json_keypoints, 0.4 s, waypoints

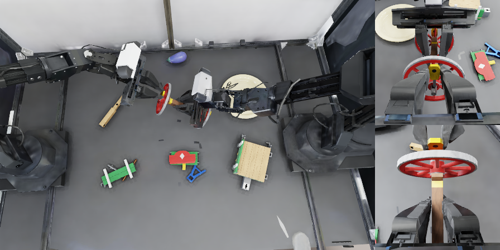R 130 -11 126, 23 85 -48, 97 -26 0, 14. L 141 34 191, -21 -80 -56, -97 25 1, 15. Camera -162 -30 810, 31 -1 -95, -6 -100 -1
{"right": {"points": [102.9, -112.9, 183.1, 114.1, -6.6, 126.0, 146.6, -15.3, 126.1]}, "left": {"points": [166.0, 129.7, 258.3, 124.1, 38.0, 191.0, 157.7, 29.4, 190.7]}}

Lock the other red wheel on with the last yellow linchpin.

{"right": {"points": [102.3, -112.7, 183.1, 119.8, -8.1, 126.0, 139.2, -13.3, 126.0]}, "left": {"points": [169.2, 135.0, 245.9, 134.2, 41.7, 178.3, 153.6, 36.7, 178.2]}}
